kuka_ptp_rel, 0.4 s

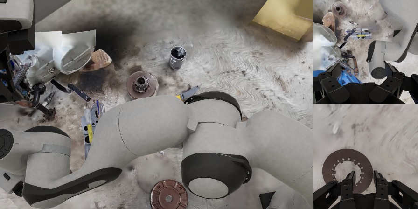R joints 57 63 23 -66 -24 123 -93, 230 409 21, -1 -1 -100, 76 65 -2, 36. L joints 0 -43 0 -125 0 82 45, 299 304 521, 0 0 -100, -100 2 0, 85. Camera 0 104 1019, 37 -6 -93, -17 -99 0

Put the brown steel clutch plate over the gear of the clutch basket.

R: PTP_REL {A1 0.10, A2 -0.09, A3 -0.16, A4 -0.08, A5 0.17, A6 0.05, A7 -0.05}
R: GRIP(35.7)
